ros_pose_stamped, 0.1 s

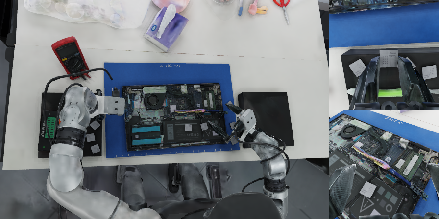R 294 -138 91, 65 61 -45, 65 -75 -8, 86. L 297 237 75, -3 -25 -97, -100 3 2, 21. Camera 150 200 858, 20 -20 -96, -3 -98 19
right_pose: {position: {x: 0.2940, y: -0.1379, z: 0.0908}, orientation: {x: -0.805, y: -0.278, z: -0.477, w: 0.216}}
right_gripper: {position: 0.0856}
left_pose: {position: {x: 0.2972, y: 0.2369, z: 0.0750}, orientation: {x: 0.691, y: -0.711, z: 0.081, w: 0.098}}
left_gripper: {position: 0.0214}

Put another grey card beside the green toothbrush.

right_pose: {position: {x: 0.2940, y: -0.1380, z: 0.0908}, orientation: {x: -0.805, y: -0.278, z: -0.477, w: 0.216}}
left_pose: {position: {x: 0.3050, y: 0.2577, z: 0.0738}, orientation: {x: 0.699, y: -0.703, z: 0.090, w: 0.094}}
left_gripper: {position: 0.0000}
